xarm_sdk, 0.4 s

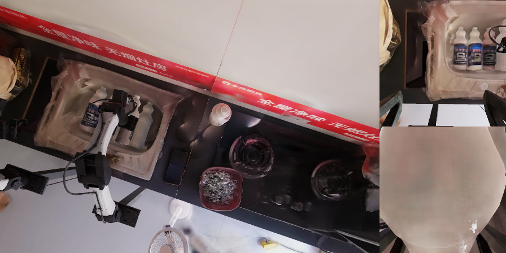R 399 -130 -10, -11 1 -99, 0 -100 -1, 76. L 280 177 295, 45 2 -89, 2 -100 -1, 98. Camera 375 -464 1123, 10 3 -99, 32 -95 0
right.set_servo_cartesian([399.3, -129.8, -9.7, -179.6, 6.4, 0.0])
right.set_gripper_position(655)
left.set_servo_cartesian([280.3, 177.3, 295.1, -179.6, -26.6, 1.0])
left.set_gripper_position(850)

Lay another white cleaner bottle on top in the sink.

right.set_servo_cartesian([398.3, -131.6, -0.2, -179.1, 7.0, -0.4])
right.set_gripper_position(520)
left.set_servo_cartesian([280.3, 177.4, 295.1, -179.6, -26.6, 1.0])
